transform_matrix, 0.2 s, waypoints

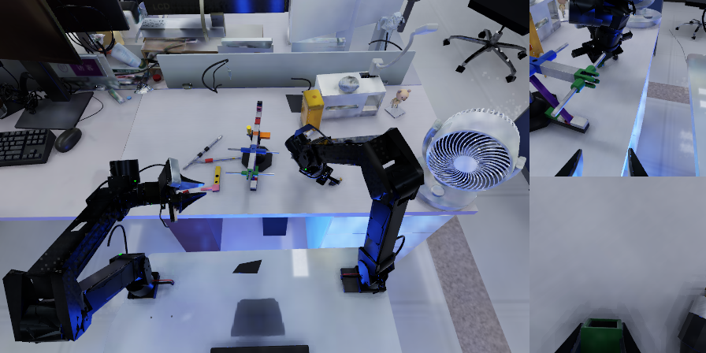R 342 -208 16, 38 -32 -87, -64 -77 1, 22. L 201 141 169, 23 -93 -27, -97 -24 0, 28. Camera -195 -25 835, 54 0 -84, -3 -100 -1
right matrix: 0.671 -0.637 0.380 0.342 -0.551 -0.771 -0.320 -0.208 0.496 0.005 -0.868 0.016; gripper: 0.022
left matrix: 0.067 -0.970 0.235 0.201 -0.264 -0.244 -0.933 0.141 0.962 0.001 -0.272 0.169; gripper: 0.028

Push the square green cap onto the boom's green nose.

right matrix: 0.681 -0.630 0.374 0.339 -0.549 -0.777 -0.309 -0.206 0.485 0.005 -0.875 0.025; gripper: 0.000
left matrix: 0.068 -0.970 0.234 0.201 -0.263 -0.244 -0.933 0.141 0.962 0.002 -0.272 0.169; gripper: 0.029
